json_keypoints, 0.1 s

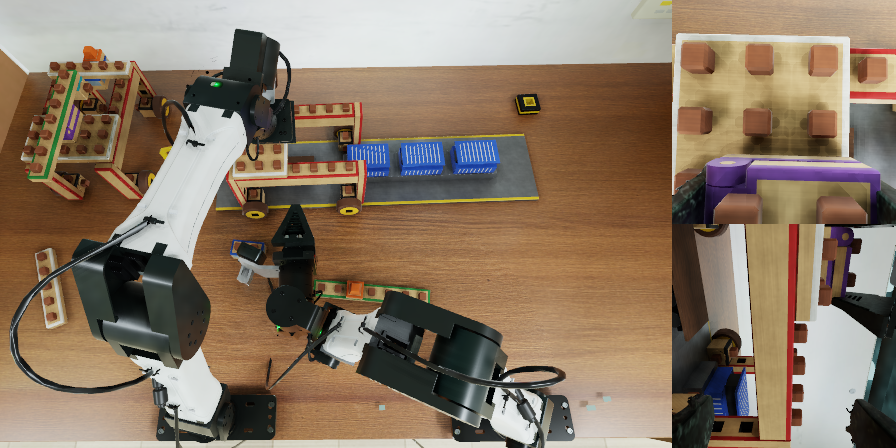R 321 113 131, 100 3 -1, 1 -1 100, 65. L 479 166 179, 48 3 -87, 5 -100 -1, 63. Camera 60 36 785, 36 1 -93, 0 -100 -1
{"right": {"points": [201.0, 109.6, 132.3, 320.5, 113.6, 88.3, 321.5, 112.8, 173.5]}, "left": {"points": [421.2, 162.8, 284.0, 481.3, 124.8, 178.9, 477.5, 207.6, 179.4]}}

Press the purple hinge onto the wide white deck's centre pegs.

{"right": {"points": [201.1, 109.6, 132.4, 320.5, 113.4, 88.3, 321.6, 112.8, 173.3]}, "left": {"points": [420.3, 162.5, 261.8, 471.8, 145.4, 152.7, 470.2, 187.2, 153.5]}}
